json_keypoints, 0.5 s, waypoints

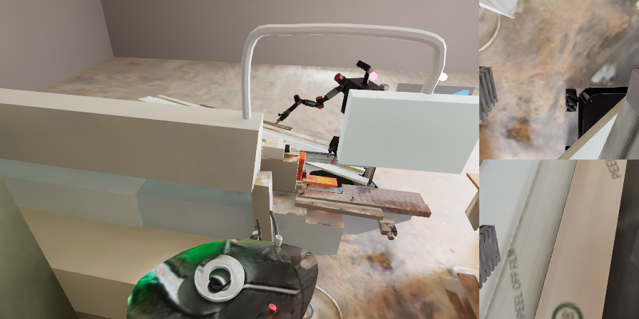R 547 -491 124, 58 -27 -77, -49 -87 -7, 70. L 391 401 230, 29 -1 -96, 0 -100 1, 70. Camera 1347 2086 1412, -13 -83 -55, -99 16 0
{"right": {"points": [477.2, -459.1, 216.1, 569.0, -452.1, 126.9, 525.1, -530.4, 121.0]}, "left": {"points": [356.3, 401.7, 344.9, 390.8, 355.8, 230.3, 391.1, 445.8, 229.7]}}

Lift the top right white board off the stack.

{"right": {"points": [538.8, -511.3, 252.2, 629.5, -531.7, 164.0, 568.9, -598.2, 162.9]}, "left": {"points": [356.3, 401.8, 344.9, 390.8, 355.9, 230.3, 391.1, 445.9, 229.7]}}
